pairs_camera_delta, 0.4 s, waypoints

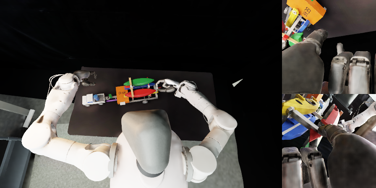R 122 -44 1078, -86 42 28, 28 86 -43, 9, tips -39 -88 189, -36 -106 193, -20 -80 98, 0 -81 92, 18 -88 81. L -330 -96 1029, 34 31 89, -8 -93 36, 33, tips -43 76 191, -41 121 197, -16 79 100, 3 80 94, 21 85 83. Camera 1156, 0 -34 -94

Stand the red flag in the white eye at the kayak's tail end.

R: rotation rx=+0.1 ry=+0.0 rz=-0.1 grip=+24 thumb thumb_x=-4 thumb_y=+9 thumb_z=+4 index index_x=-3 index_y=-10 index_z=+4 | L: position x=+0 y=+0 z=+0 rotation rx=+0.0 ry=+0.1 rz=-0.1 grip=+3 thumb thumb_x=+0 thumb_y=+0 thumb_z=+0 index index_x=+0 index_y=+0 index_z=+0 middle middle_x=+0 middle_y=+0 middle_z=+0
